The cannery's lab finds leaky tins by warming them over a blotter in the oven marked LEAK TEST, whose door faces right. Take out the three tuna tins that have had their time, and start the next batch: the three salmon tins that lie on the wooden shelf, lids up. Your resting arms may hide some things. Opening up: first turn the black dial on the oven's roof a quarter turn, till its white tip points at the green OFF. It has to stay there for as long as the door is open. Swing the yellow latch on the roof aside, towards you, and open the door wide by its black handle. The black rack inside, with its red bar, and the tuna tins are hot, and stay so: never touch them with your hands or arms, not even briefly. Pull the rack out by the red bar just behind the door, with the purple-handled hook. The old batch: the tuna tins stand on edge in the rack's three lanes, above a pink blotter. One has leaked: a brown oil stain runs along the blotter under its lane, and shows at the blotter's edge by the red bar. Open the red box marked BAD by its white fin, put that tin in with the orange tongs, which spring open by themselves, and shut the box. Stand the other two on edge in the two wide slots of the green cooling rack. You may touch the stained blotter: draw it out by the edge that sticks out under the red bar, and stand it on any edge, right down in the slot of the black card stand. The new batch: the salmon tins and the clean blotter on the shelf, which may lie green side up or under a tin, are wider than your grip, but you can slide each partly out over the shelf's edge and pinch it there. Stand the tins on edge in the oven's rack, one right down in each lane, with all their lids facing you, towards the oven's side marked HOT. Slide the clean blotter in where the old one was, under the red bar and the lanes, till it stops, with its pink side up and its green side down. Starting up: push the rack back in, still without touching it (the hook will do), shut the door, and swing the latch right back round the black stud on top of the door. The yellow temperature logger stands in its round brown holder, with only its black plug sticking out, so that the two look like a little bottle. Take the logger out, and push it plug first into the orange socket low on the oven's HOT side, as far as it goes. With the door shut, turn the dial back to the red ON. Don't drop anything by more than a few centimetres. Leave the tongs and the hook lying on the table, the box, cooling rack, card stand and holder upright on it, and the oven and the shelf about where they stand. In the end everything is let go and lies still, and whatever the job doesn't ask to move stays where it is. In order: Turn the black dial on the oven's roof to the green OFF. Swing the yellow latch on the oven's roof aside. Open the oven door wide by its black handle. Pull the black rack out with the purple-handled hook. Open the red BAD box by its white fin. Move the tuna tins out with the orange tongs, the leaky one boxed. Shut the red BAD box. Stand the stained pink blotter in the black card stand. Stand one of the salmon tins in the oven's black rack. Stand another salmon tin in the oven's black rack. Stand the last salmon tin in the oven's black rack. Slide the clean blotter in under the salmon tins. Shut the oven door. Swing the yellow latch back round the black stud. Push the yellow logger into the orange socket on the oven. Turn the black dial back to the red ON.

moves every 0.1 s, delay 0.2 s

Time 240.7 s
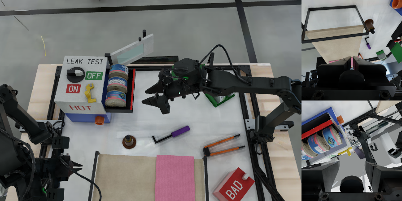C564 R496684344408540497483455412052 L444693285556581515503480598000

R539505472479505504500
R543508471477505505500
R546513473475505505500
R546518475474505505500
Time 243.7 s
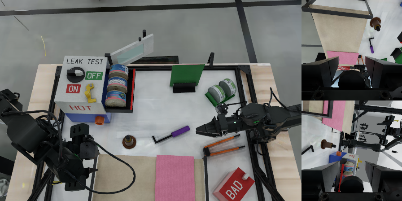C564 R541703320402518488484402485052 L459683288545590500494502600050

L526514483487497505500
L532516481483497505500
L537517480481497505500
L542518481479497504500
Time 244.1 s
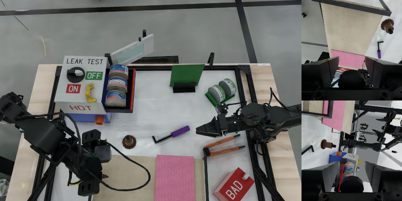C564 R541703320402518488484402485052 L469689282539591486490519598050

L546518485478497504500
L549518489476497504500
L551516494475498503500
L551514501475499501500
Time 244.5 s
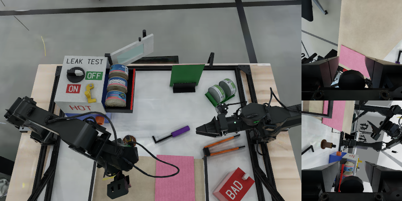C564 R541703320402518488484402485052 L487697275535585461483547587050

L550514508476499500500
L547513514476500499500
L543512520477501498500
L538511526478501497500
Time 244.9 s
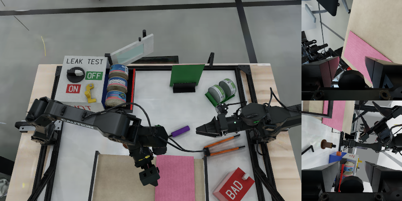C564 R541703320402518488484402485052 L507703278536567435479573565050

L532510529480502496500
L526510532482502496500
L520509532484503496500
L515507531486503496500
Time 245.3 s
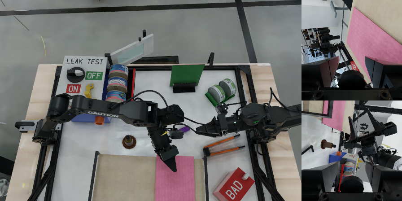C564 R541703320402518488484402485052 L521708289538544419483590541050

L510506529488502496500
L506505524491502496500
L503505518494502497500
L502503510496501499500
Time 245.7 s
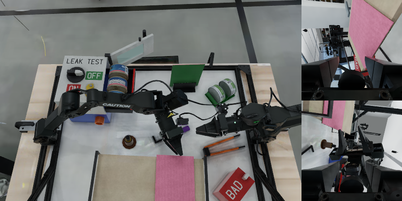C564 R541703320402518488484402485052 L526711301538527412489596525050

L501501503
hold
hold
hold
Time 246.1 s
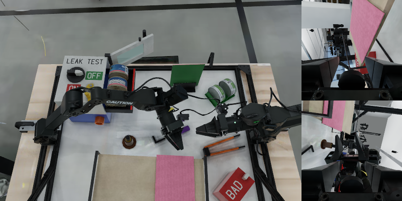C564 R541703320402518488484402485052 L526711303538524410490597521050

hold
L500506500
L500512501
L500515500
L500511500
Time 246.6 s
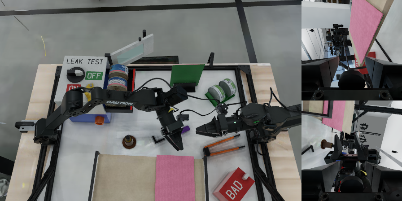C564 R541703320402518488484402485052 L526714303537524410490597521050

L500511500
L501513500
L501515500
L500511500
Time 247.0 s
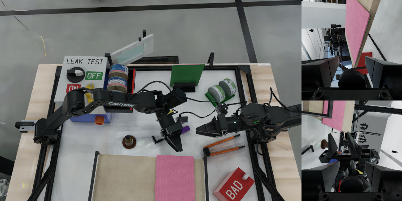C564 R541703320402518488484402485052 L526719303537524410490597521050

L502508496
L503507492
L503508490
L503507493
